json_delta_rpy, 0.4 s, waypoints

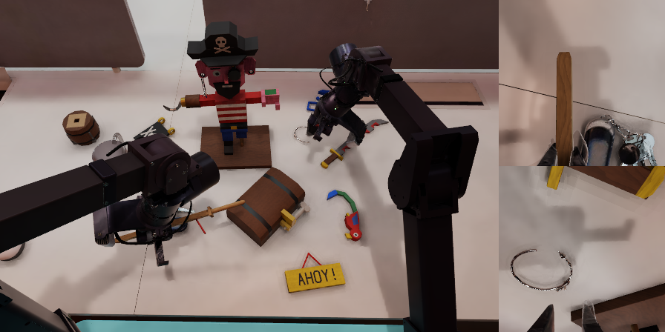R 497 -154 60, 10 35 -93, -90 42 6, 17. L 213 190 97, 2 41 -91, 95 26 14, 10. Camera -21 -14 690, 54 2 -84, 2 -100 -1

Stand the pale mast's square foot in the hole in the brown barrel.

{"right": {"rotation": {"roll": 0.1, "pitch": -0.1, "yaw": 0.1}, "grip": 0.19}, "left": {"position": {"x": 38.8, "y": 33.9, "z": 24.1}, "rotation": {"roll": -7.6, "pitch": -6.8, "yaw": 10.3}, "grip": 0.00}}
